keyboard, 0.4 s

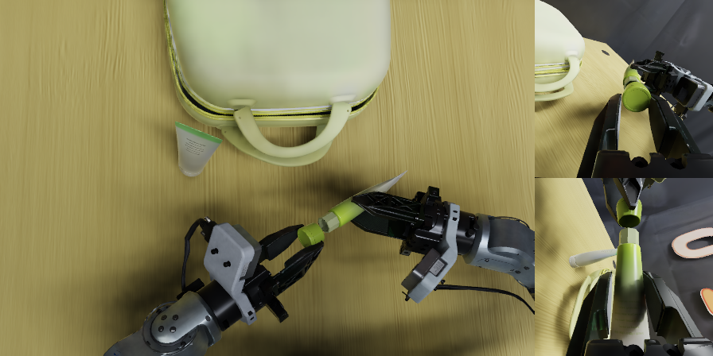R 229 649 126, -97 11 23, -3 -94 34, 28. L 165 640 85, 81 3 59, 51 -53 -67, 25. Camera 841, 18 96 23, 98 -19 0

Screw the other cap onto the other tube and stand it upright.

R> x28 L> d11 f2 w9 x25
